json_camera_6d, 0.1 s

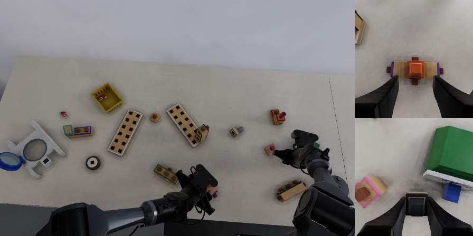R 426 154 953, 7 16 99, 96 27 -11, 30. L 83 234 860, 39 2 92, 64 71 -29, 49. Camera 966, 0 -39 -92
{"right": {"position": [0.426, 0.154, 0.953], "rotation": [0.284, -0.950, 0.133, 0.957, 0.271, -0.107], "gripper": 0.030}, "left": {"position": [0.083, 0.234, 0.860], "rotation": [0.662, -0.701, -0.266, 0.640, 0.713, -0.286], "gripper": 0.049}}

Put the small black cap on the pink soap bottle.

{"right": {"position": [0.412, 0.131, 0.909], "rotation": [0.127, -0.981, 0.150, 0.991, 0.120, -0.052], "gripper": 0.000}, "left": {"position": [0.083, 0.234, 0.861], "rotation": [0.662, -0.701, -0.267, 0.640, 0.713, -0.286], "gripper": 0.050}}
